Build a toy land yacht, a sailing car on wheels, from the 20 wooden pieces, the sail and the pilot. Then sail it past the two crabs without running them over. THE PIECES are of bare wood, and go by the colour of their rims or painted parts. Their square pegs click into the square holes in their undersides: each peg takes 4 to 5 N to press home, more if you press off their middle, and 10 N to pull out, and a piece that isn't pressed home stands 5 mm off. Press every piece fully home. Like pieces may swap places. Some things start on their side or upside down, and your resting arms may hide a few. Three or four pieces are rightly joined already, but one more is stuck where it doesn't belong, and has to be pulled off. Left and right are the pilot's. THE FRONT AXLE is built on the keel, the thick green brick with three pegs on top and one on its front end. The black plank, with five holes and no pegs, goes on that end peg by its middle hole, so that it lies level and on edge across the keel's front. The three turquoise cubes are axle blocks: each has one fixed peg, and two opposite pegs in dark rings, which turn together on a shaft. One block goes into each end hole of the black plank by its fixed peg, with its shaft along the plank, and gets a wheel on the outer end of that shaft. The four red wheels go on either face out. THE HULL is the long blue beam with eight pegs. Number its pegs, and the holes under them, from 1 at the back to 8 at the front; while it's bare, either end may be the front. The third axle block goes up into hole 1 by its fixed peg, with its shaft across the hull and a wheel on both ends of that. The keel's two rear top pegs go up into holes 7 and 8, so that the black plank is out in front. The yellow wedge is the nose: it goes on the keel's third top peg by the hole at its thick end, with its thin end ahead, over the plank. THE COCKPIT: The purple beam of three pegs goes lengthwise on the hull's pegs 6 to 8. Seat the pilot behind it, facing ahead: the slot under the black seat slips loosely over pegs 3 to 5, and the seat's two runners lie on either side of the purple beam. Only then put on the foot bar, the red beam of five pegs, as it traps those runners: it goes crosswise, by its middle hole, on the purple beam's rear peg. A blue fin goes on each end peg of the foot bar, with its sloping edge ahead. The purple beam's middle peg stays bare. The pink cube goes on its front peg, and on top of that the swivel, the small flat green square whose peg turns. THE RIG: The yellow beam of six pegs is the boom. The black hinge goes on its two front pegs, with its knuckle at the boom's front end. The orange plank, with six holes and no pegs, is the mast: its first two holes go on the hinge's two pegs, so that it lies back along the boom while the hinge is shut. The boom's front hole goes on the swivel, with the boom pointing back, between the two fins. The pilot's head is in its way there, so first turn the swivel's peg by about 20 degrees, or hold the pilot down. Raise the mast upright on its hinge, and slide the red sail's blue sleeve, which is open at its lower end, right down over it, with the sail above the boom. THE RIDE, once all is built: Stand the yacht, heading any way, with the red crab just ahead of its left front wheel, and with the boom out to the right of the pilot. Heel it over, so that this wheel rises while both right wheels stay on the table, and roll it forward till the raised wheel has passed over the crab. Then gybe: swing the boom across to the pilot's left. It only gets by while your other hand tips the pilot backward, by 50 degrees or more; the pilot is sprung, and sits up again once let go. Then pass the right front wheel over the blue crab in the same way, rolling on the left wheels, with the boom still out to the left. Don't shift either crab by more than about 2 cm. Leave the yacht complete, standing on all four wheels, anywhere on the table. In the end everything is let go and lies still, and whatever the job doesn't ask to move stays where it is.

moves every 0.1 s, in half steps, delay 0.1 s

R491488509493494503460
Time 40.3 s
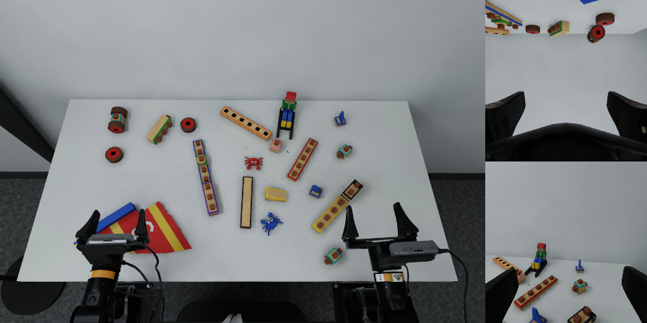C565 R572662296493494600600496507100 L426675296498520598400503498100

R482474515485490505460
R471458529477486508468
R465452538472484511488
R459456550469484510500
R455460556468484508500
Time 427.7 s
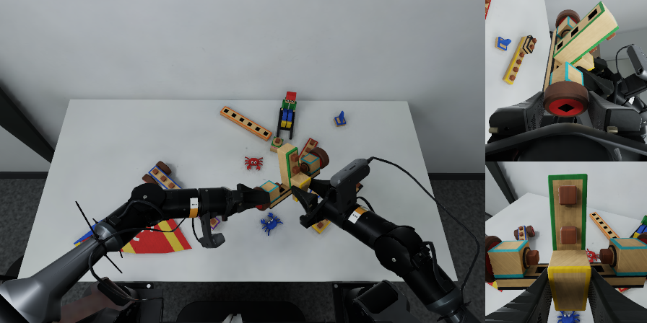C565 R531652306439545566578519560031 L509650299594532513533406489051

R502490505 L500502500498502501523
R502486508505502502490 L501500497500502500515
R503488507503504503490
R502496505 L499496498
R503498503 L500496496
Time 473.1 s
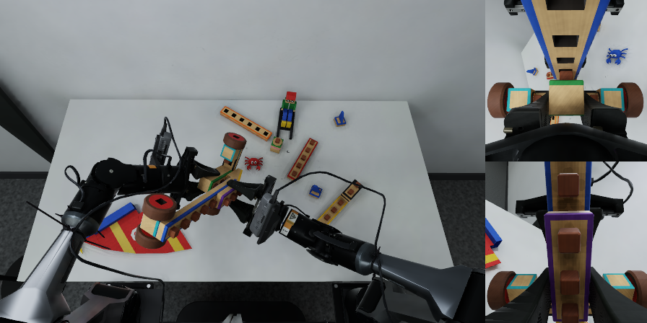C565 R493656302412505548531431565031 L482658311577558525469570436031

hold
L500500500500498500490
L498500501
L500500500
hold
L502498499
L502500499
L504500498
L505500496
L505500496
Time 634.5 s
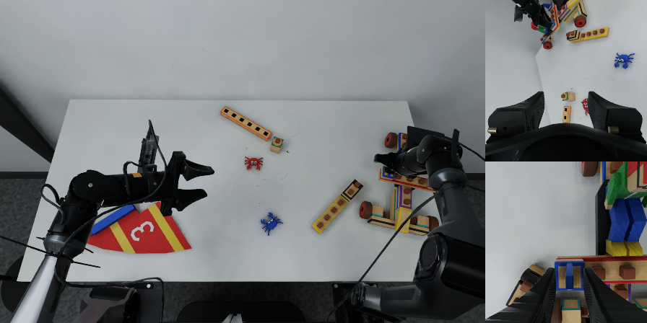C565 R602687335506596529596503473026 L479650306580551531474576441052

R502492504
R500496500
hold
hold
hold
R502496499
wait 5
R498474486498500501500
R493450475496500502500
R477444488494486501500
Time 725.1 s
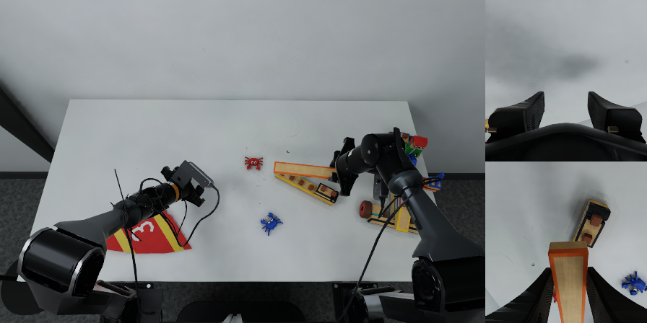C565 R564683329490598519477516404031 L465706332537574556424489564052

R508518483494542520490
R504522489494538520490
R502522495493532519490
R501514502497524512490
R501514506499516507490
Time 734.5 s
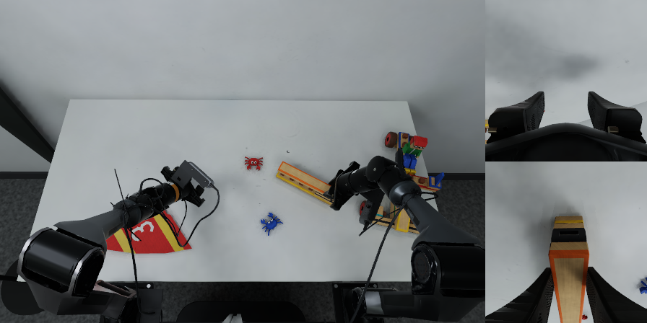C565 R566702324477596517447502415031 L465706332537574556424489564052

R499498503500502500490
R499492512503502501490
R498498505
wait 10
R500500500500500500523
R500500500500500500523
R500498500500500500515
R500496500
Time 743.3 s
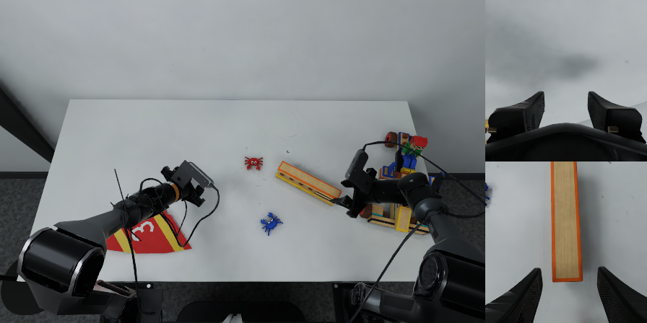C565 R568698318455585527553501585052 L465706332537574556424489564052

R498508495
R498508496
R498508496
R498506496
R498506496
R498506496
R498506496
R498506496
R498506496
R498504496
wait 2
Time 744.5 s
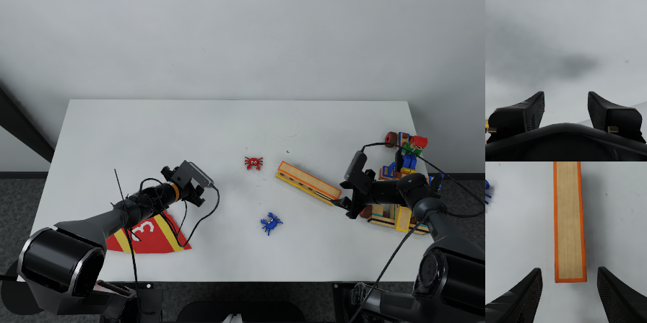C565 R568699318454585526552502585052 L465706332537574556424489564052

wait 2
R493514503500498500500
R487526506499498503500
R487526506
R487522506
R490520507
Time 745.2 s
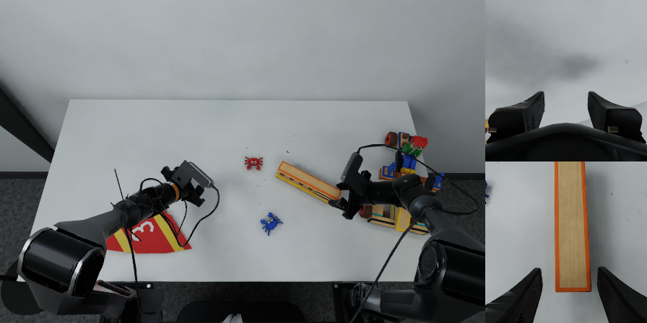C565 R566703318453585525552503586052 L465706332537574556424489564052

R490518507
R492516506
R492516506
R492516506
R494514505
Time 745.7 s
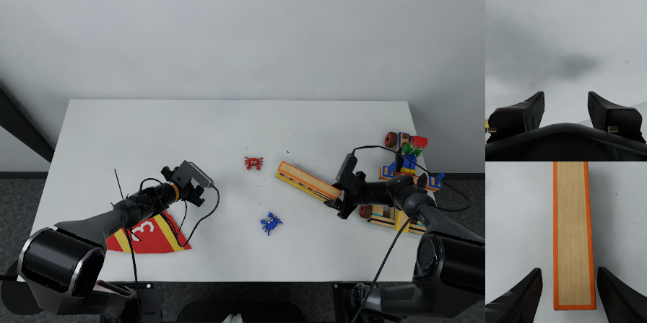C565 R564707319453585525552503586052 L465706332537574556424489564052

R494512505
R496506502
hold
hold
hold
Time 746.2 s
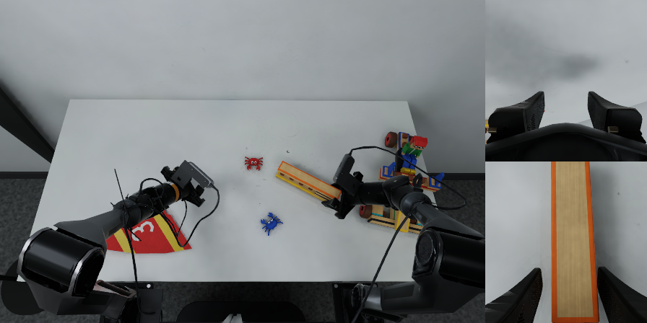C565 R563708320453585525552503586052 L465706332537574556424489564052

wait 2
R500500500500498500465
R500500500500498500465
R500500500500500500479
R500500500500500500487
R500500500500500500487
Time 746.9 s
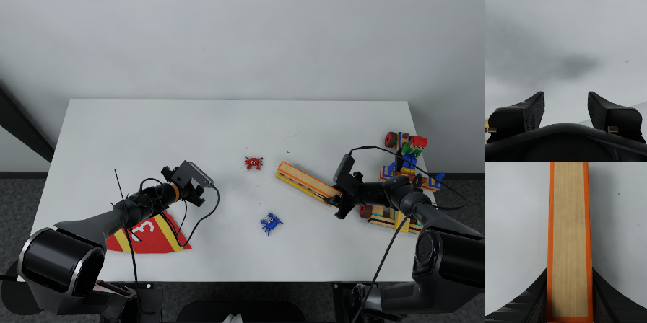C565 R563708320453585525552503586031 L465706332537574556424489564052

R500500500500500500487
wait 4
R503464507503502501490
R508430514504504500490
R533398529511516499490
R555382539515526500490
R578384537517538499490
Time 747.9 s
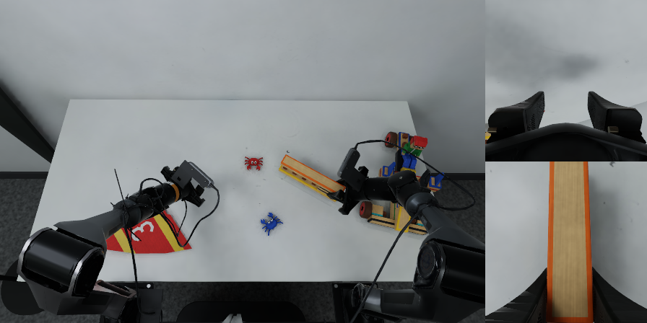C565 R566700322455584530555500584031 L465706332537574556424489564052

R591386531516542497490
R597394520512546497490
R599398510510548498490
R599408495506548499490
R597416486503548501490
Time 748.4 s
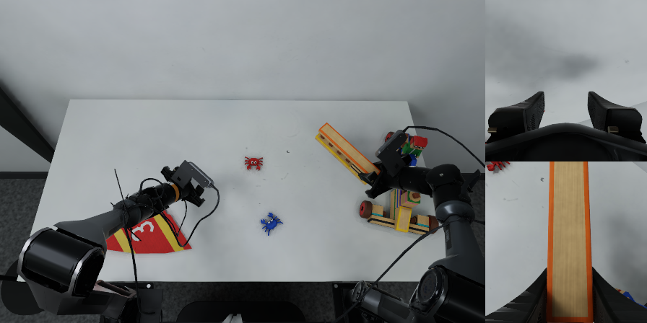C565 R584681328468582548577493563031 L465706332537574556424489564052

R591428478498546501490
R584438473498546501490
R560454477498534501490
R560458473498536501490
R563460469496538502490
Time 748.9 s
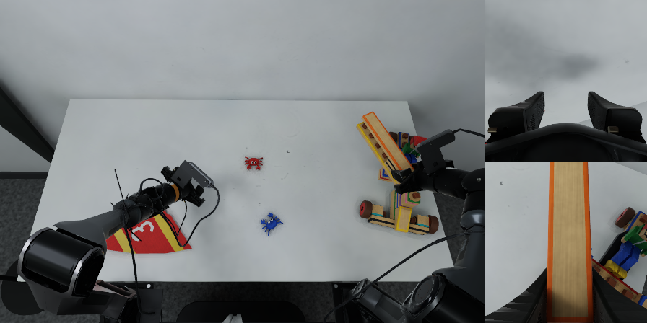C565 R599671324482583553592496539031 L465706332537574556424489564052

R553464476498532501490
R548470476498528501490
R543474474496526502490
R542476472496526502490
R531478481498520501490
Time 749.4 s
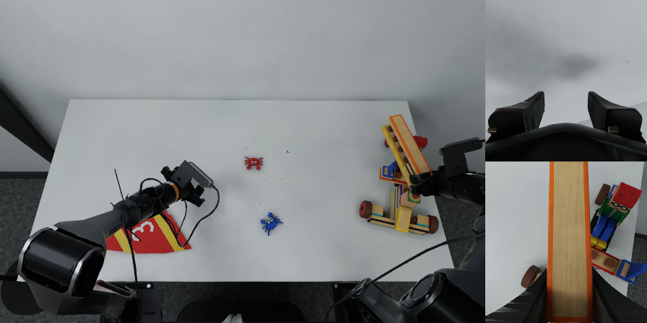C565 R609669319489585552598500520031 L465706332537574556424489564052

R521488488502514499490
R516496493502510499490
R515502493501508497490
R514504496503508497490
R514504498503508497490
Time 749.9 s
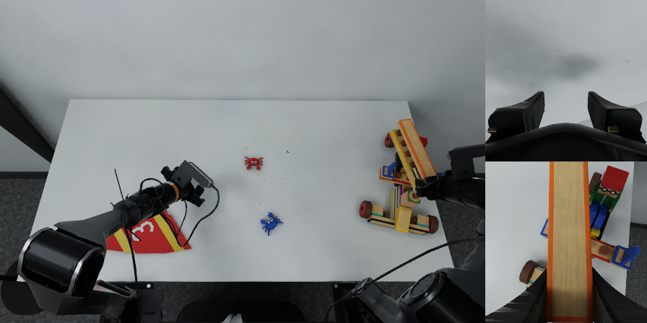C565 R611670317491586550599502514031 L465706332537574556424489564052

R517504499503508497490
R517504499503508497490
R515500500503508497490
R513496500503506497490
R512492501503504497490
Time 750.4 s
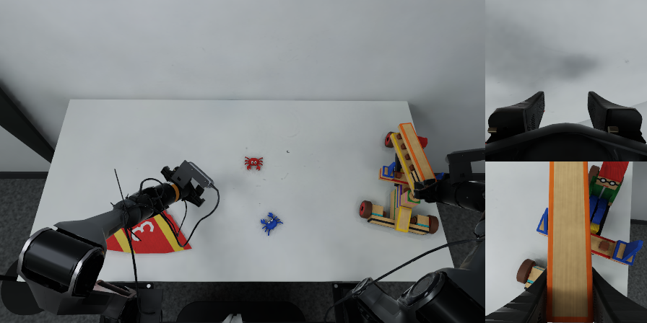C565 R612672316492586550599502511031 L465706332537574556424489564052

R512492501503504497490
R512492501503504497490
R512492501503504497490
R512492503503504497490
R512492501503504497490
R510492502
R510492502
R508492503
R508492503
R508492503
R508492503
R508492503
R507494501
R507494501
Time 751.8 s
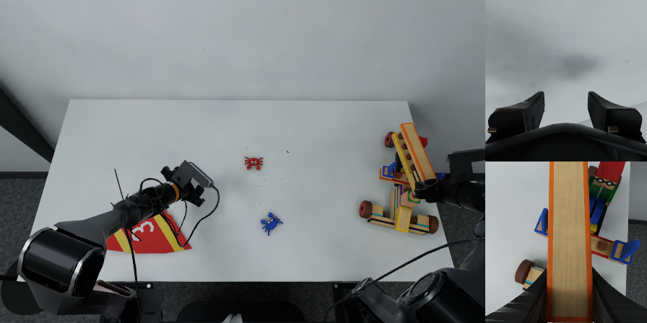C565 R612672316493586551599502511031 L465706332537574556424489564052

R505494502
R503494501
R503494501
R503494501
R503494501
R503494501
R503494501
R503496501
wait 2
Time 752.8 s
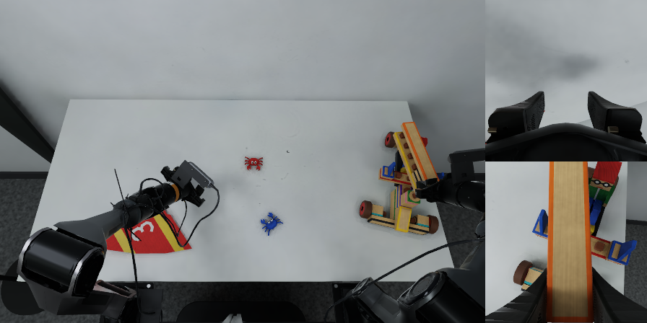C565 R613672316494586551599501510031 L465706332537574556424489564052

hold
R501504497502500504490
R500510496503500507490
R498514496503500512490
R492518497502498510490
R490522498500498509490
R488520499499496507490
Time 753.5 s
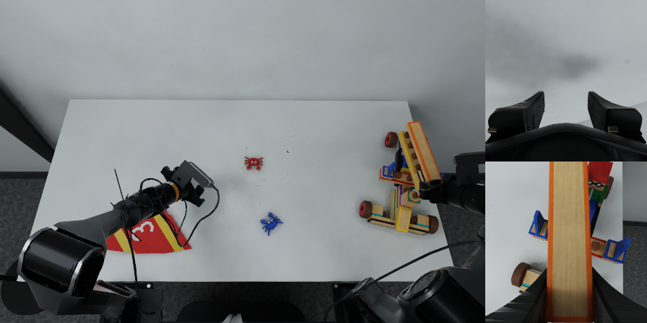C565 R615672316493584553600503508031 L465706332537574556424489564052

R491516500498496505490
R491514500
R491512500
R491512500
R493512499
R493512499
R491512500
R491512500
R491512500
R491512500
R493512499
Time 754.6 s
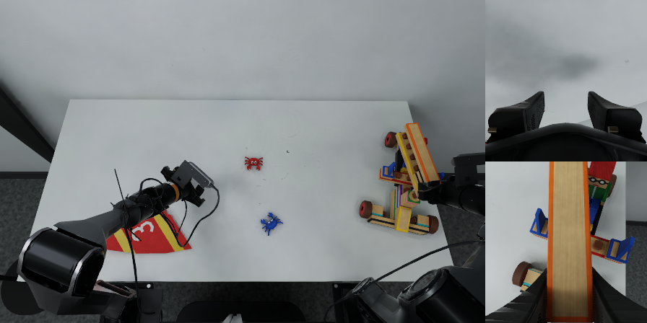C565 R614673316492584553600504509031 L465706332537574556424489564052

R493510499
R496506500
R496504500
R496504500
R496504500
R496504502
R496504502
R498504501
R498502501
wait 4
R496504500
R494506501
R494506501
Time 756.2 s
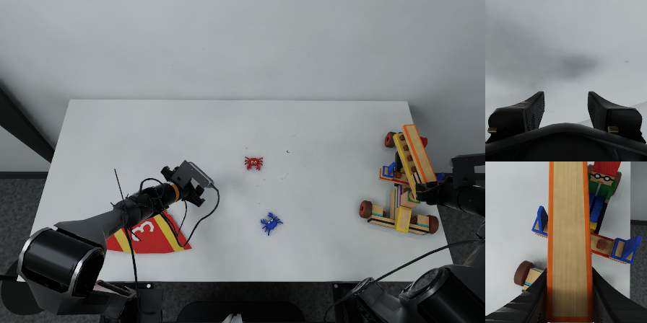C565 R613674316490585553599506509031 L465706332537574556424489564052

R496502502
hold
hold
hold
hold
hold
hold
hold
R498498501
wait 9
R500500500
R500502500
R500504500
R500506500
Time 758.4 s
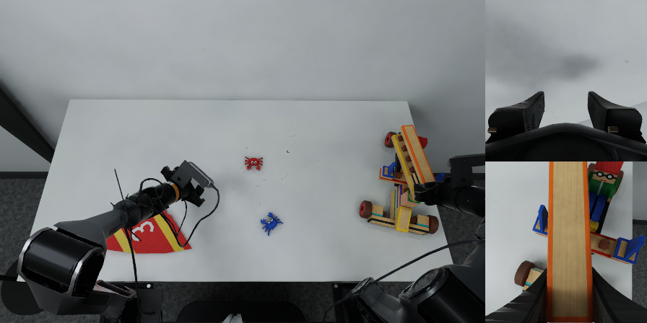C565 R613675316490585552599506509031 L465706332537574556424489564052

R500506500
R500506500
R499504498
R497504499
R497504499
R497504499
hold
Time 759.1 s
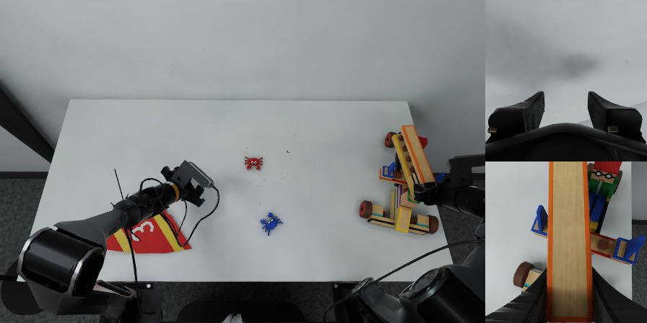C565 R613676316491584553599505509031 L465706332537574556424489564052

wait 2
R496514495496498502490
R493524490495496502490
R489534485491496504490
R488540483490496507490
R484546479486496508490
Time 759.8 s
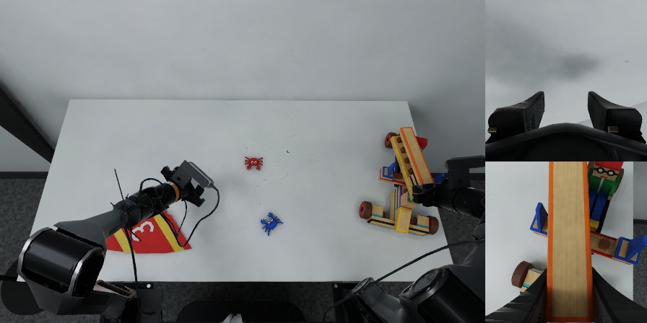C565 R613677315491585552599505509031 L465706332537574556424489564052

R480550476484496509490
R476554471485496511490
R473562464485494511490
R476556467485496516490
R480554470483496521490
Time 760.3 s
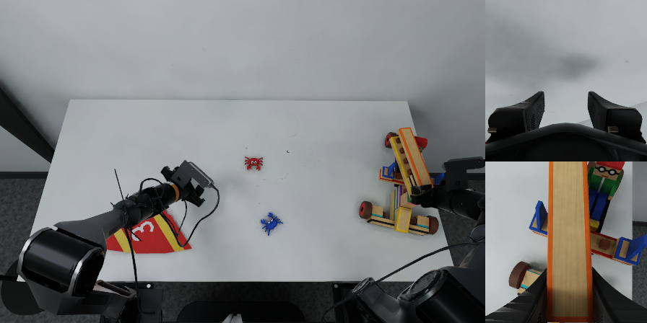C565 R613678315493584554600503510031 L465706332537574556424489564052

R480552472478496519490
R479550472475494518490
R476552471474494514490
R475554470474494510490
R477552469479496512490
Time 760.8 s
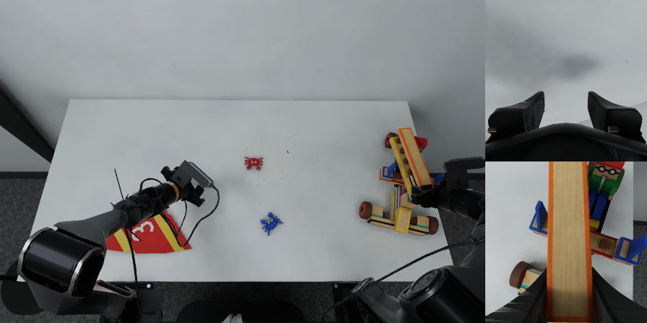C565 R613678315492585553599503510031 L465706332537574556424489564052

R477552469482496515490
R488528483491498509490
R497506497500500504490
R499500503502500504490
R502496505501500502490
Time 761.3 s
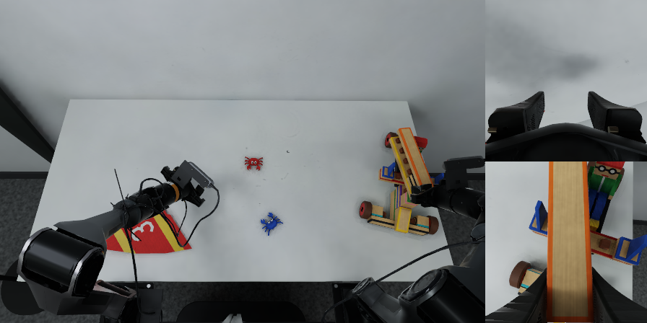C565 R613678316492585553599503510031 L465706332537574556424489564052

hold
hold
hold
hold
hold
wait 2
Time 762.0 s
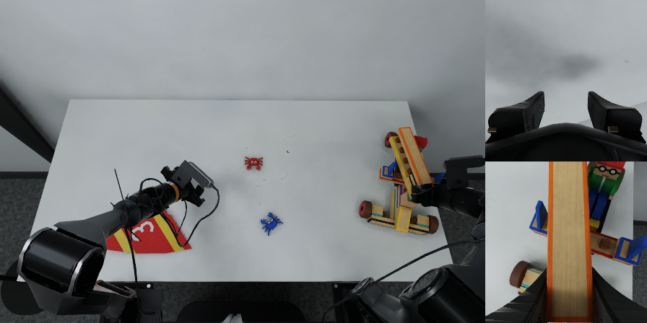C565 R613678316492585553599504510031 L465706332537574556424489564052

hold
hold
R500500500501500502523
R500500500500500500523
R500500500500500500515
